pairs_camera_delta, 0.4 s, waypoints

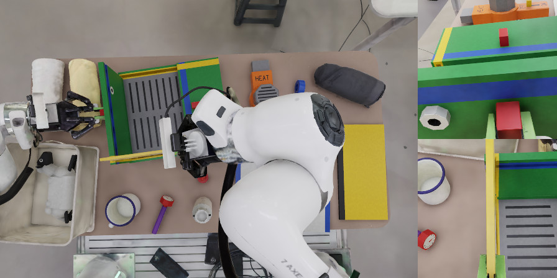R -75 24 559, -66 14 74, -14 -99 6, 7. L -296 -73 707, 93 -12 34, 15 99 -6, 20. Camera 845, -1 -6 -100

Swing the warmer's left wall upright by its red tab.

R: position x=-13 y=+3 z=+45 rotation rx=+0.4 ry=+5.7 rz=+0.1 grip=-7 | L: position x=-2 y=+0 z=+2 rotation rx=-0.1 ry=-0.3 rz=-0.1 grip=-20
